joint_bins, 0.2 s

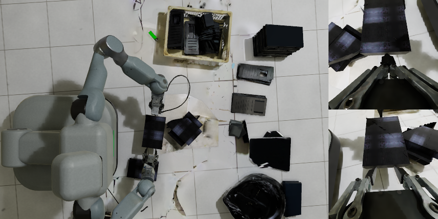R joints -62 43 -16 103 2 -19 -38, 263 -46 140, 9 64 -77, 99 -15 -1, 52. L joints 46 -30 26 -93 -5 -2 50, 292 168 142, -6 -59 -81, -99 16 -4, 0. Camera 299 240 2021, 3 -2 -100, 100 -1 3

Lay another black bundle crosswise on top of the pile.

125 130 134 131 134 123 135 127 111 119 129 135 137 128 145 0
